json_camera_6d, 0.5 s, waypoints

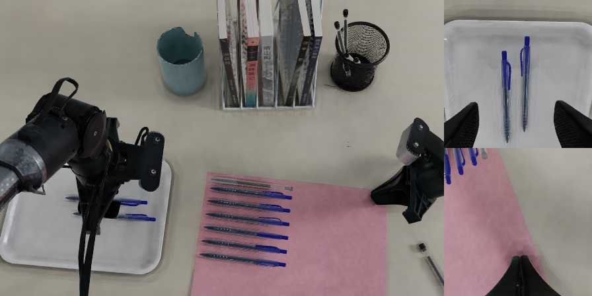R 257 76 876, -68 34 65, 42 -55 72, 0. L -162 65 805, 4 41 91, -8 91 -41, 62. Camera 853, -2 -40 -92
{"right": {"position": [0.257, 0.076, 0.876], "rotation": [-0.603, -0.762, -0.234, 0.419, -0.553, 0.720], "gripper": 0.000}, "left": {"position": [-0.162, 0.065, 0.805], "rotation": [0.996, 0.060, -0.068, -0.083, 0.909, -0.408], "gripper": 0.062}}

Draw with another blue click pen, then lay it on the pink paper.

{"right": {"position": [0.260, 0.078, 0.880], "rotation": [-0.617, -0.755, -0.221, 0.428, -0.558, 0.711], "gripper": 0.000}, "left": {"position": [-0.191, 0.046, 0.795], "rotation": [0.997, 0.064, -0.049, -0.079, 0.913, -0.400], "gripper": 0.062}}
